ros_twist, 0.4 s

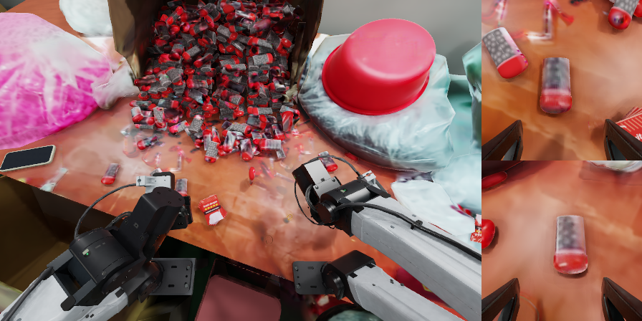R 185 -278 59, 31 -61 -73, -90 -43 -1, 69. L 177 181 71, 62 4 -78, 10 -99 4, 68. Camera 54 1 555, 45 1 -89, 0 -100 0

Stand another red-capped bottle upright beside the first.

right_twist: {linear: {x: 0.000, y: 0.000, z: 0.001}, angular: {x: 0.01, y: 0.00, z: -0.01}}
right_gripper: {position: 0.069}
left_twist: {linear: {x: 0.000, y: 0.002, z: -0.002}, angular: {x: 0.01, y: -0.01, z: -0.01}}
left_gripper: {position: 0.068}
